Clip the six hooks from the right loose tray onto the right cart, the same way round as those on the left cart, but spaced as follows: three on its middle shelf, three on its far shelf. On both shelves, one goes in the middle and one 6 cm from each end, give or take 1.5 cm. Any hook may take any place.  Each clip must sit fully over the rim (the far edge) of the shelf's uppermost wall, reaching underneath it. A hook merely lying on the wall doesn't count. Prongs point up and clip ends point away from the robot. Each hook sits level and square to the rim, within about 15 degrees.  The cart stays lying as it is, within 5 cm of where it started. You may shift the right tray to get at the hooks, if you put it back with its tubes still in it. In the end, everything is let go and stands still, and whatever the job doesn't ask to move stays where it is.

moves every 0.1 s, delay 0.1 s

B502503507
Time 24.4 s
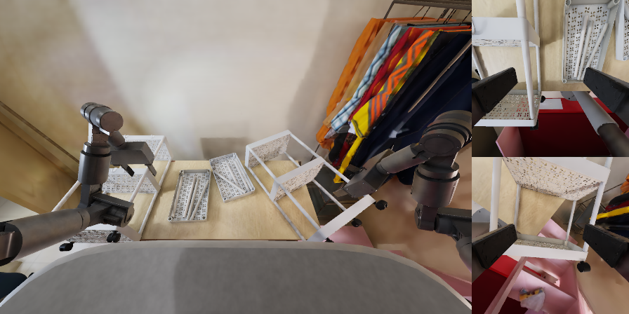C547 R602636336497596528578484561094e645621297 L393646361501600505600499498094e378627313 E500548

B503507512
B505511517
B506513520
B506514521
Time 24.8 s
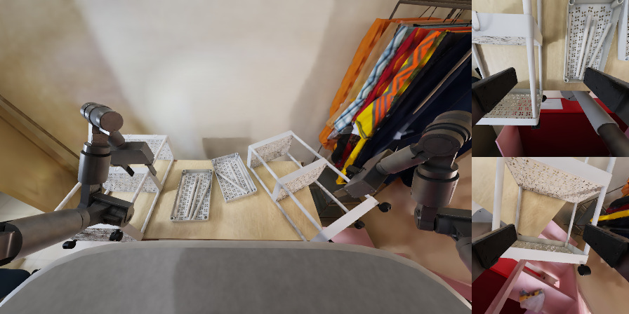C547 R606634333497596528577484562094e649619294 L395644354501600505600499500094e382624305 E500548

B506514521
B506514521
B507514521
B507513521
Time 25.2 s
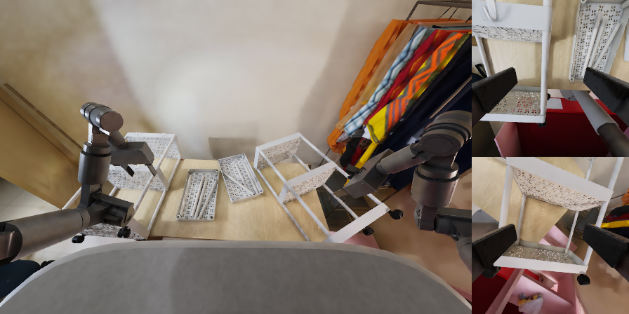C547 R603632340497596528576484563094e646618301 L392642359501600505600499501094e380623311 E500548

B507513521
B506513522
B506514522
B506514522
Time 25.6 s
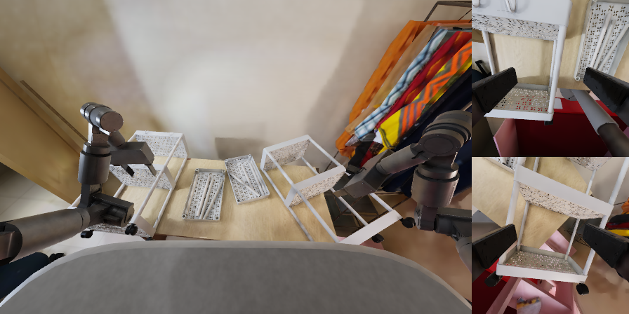C547 R606634334497596528576484563094e650620295 L396644353501600505600499501094e383625304 E500548

B507514522
B507514521
B507514521
B507514521
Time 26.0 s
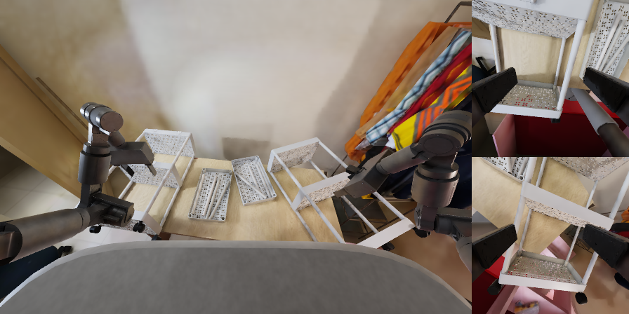C547 R603635338497596528576484563094e647621299 L393645357501600505600499501094e380626308 E500548

B506514521
B506513522
B506513521
B507513522
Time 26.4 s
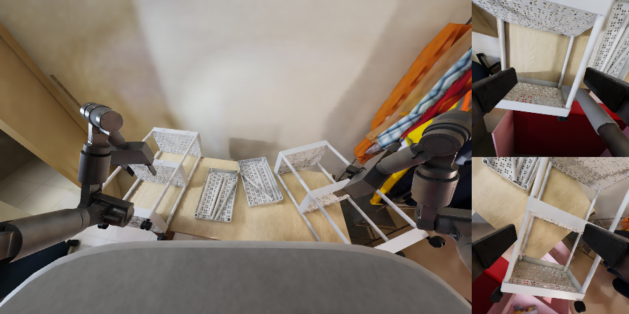C547 R607639336497596528576484563094e650624298 L396649355501600505600499501094e384629306 E500548

B507513522
B507514521
B507514522
B507514521
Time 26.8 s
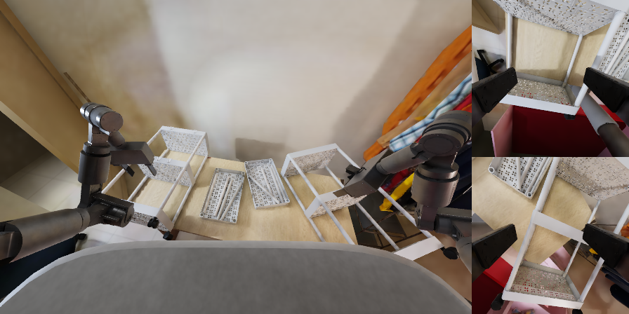C547 R602636334497596528577484562094e645621294 L392646356501600505600499500094e378626307 E500548

B507514522
B506513522
B506513521
B506513521
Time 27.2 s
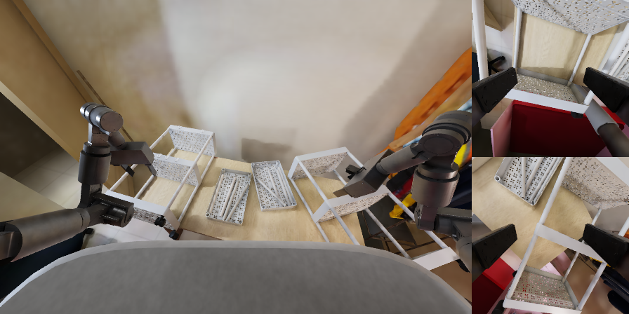C547 R604635339497596528576484563094e647620301 L393645358501600505600499502094e381625309 E500548

B507513521
B507514522
B507514522
B507514522
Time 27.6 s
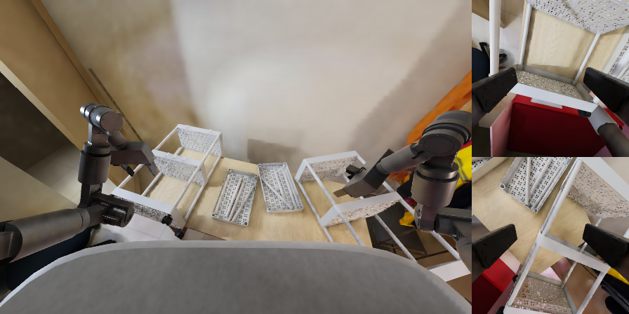C547 R603635338497596528576484563094e647620300 L393645357501600505600499501094e380626309 E500548

B507514522
B507513521
B506513521
B506513521
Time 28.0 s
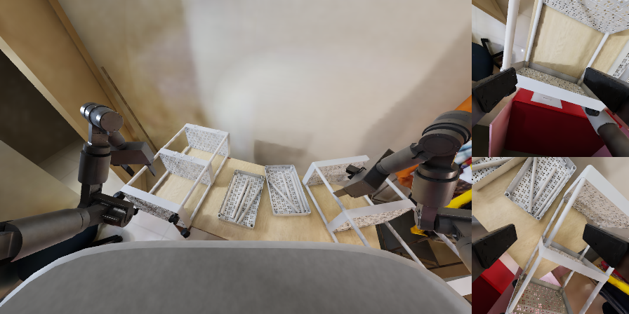C548 R603637335497596528577484562094e645622296 L392647357501600505600499500094e379627308 E500548

B506513521
B507513522
B507513522
B507514522
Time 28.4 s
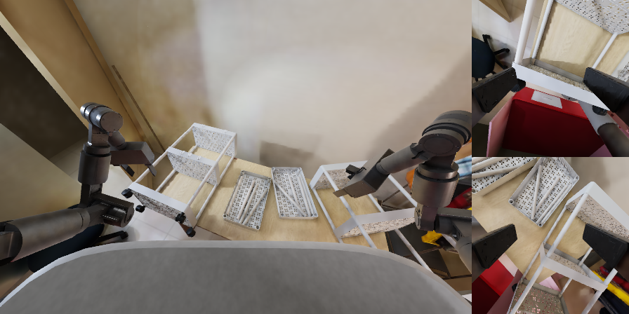C547 R608636340497596528576484563094e651622302 L398647360501600505600499501094e385627311 E500548

B507514521
B507514521
B506513521
B506513521
